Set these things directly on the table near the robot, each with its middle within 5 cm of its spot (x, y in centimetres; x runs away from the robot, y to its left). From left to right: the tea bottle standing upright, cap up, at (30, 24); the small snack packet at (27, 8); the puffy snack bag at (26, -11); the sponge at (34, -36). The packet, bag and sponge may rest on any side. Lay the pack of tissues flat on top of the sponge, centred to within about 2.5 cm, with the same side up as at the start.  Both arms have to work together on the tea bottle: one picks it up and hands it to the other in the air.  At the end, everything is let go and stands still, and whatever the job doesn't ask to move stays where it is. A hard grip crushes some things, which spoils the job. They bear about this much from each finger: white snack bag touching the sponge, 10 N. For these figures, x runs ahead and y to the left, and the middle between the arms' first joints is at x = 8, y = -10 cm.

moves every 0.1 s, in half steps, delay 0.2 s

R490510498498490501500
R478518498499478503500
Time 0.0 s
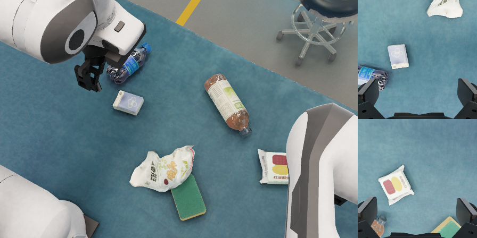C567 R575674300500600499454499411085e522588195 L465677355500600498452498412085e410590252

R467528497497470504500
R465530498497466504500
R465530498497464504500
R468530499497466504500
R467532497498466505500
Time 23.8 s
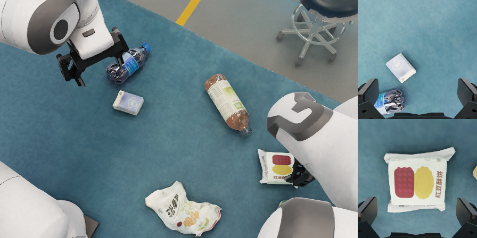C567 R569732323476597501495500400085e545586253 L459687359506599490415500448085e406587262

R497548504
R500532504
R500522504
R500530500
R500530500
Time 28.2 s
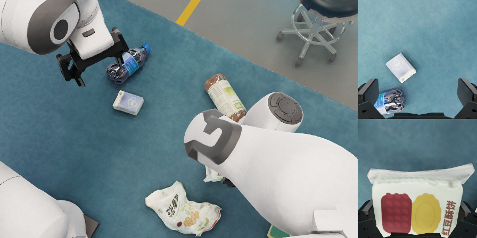C567 R527733321476597497511499401074e536584249 L459687359506599490415500448085e406587262

R462500500502496499490
R452500498
R425500499500494500490
R449502502
R461506502500498500490
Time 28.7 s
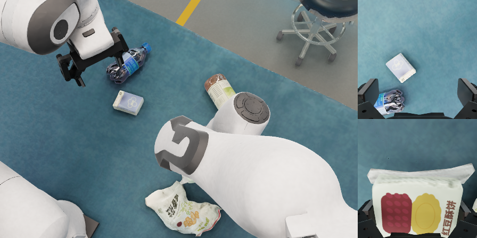C567 R512733320476597496516500401074e532584249 L459687359506599490415500448085e406587262

R451506501500496500490
R421504500500494500490
R449504502
R461506502502496499490
R451506501502494499490
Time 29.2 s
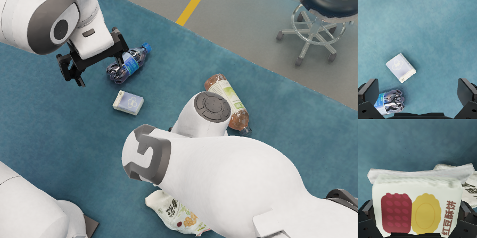C567 R496733319477597494520499402074e528585251 L459687359506599490415500448085e406587262

R421508500500494500490
R449508502
R462508504500498500490
R452506503501494502490
R422508498501492502490
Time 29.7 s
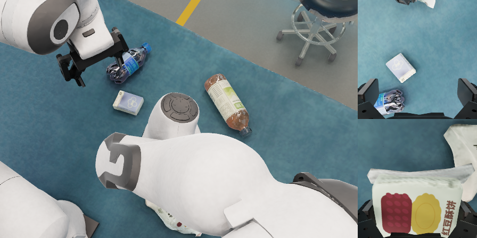C567 R483734319477597494524499403074e524587254 L459687359506599490415500448085e406587262

R450508499
R463516503502498499490
R461522502500496500490
R446526501
R458522502500498500490
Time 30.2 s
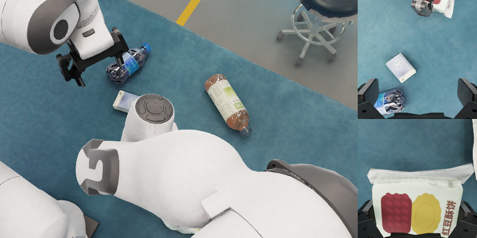C567 R470736319477597493529500404074e520589257 L459687359506599490415500448085e406587262

R484520504
R492522502
R495526503
R493520504
R494514501
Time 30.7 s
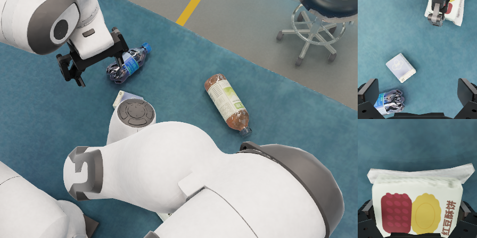C567 R464742318478597492531499405074e516593263 L459687359506599490415500448085e406587262

R496514500501500502514
R498516501501500502511
R499518503500500500511
R497512504500500500506
R496506502
